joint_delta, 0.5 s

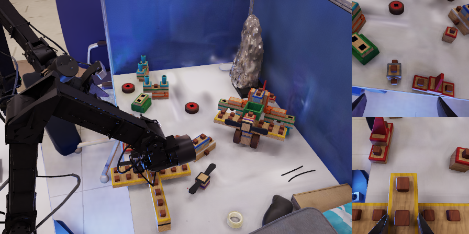R joints -4 105 66 -41 -44 -80, 352 -199 70, 13 70 -70, 98 -18 1, 31. L joints -55 89 54 -14 -40 -39, 295 35 130, 77 -12 -63, -9 -99 7, 76. Camera 161 -819 740, 31 71 -63, 92 -40 0

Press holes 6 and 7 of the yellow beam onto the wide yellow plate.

R502504491516504505469 L500500500500500500501
